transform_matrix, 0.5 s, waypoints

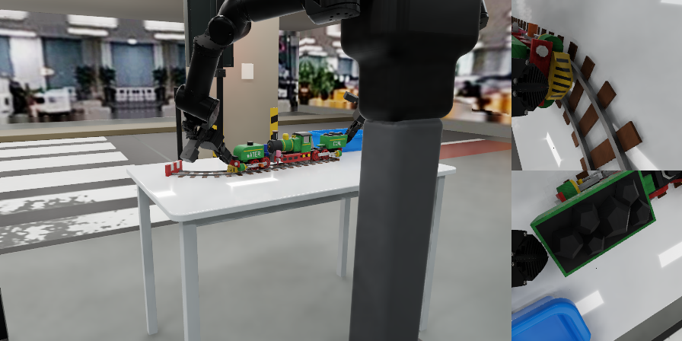R 592 -343 81, 44 30 -85, 84 -46 27, 0. L 540 269 53, 32 -63 -71, 89 45 0, 0. Camera -729 828 344, 86 -46 -23, -47 -88 0
right matrix: 0.312 0.844 0.437 0.592 0.832 -0.465 0.303 -0.343 0.459 0.268 -0.847 0.081; gripper: 0.000
left matrix: -0.319 0.892 0.321 0.540 0.630 0.453 -0.631 0.269 -0.708 0.001 -0.706 0.053; gripper: 0.000

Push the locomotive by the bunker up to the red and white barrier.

right matrix: 0.306 0.847 0.436 0.592 0.832 -0.460 0.310 -0.338 0.463 0.268 -0.845 0.081
left matrix: -0.318 0.893 0.320 0.540 0.631 0.451 -0.632 0.269 -0.708 0.001 -0.706 0.053
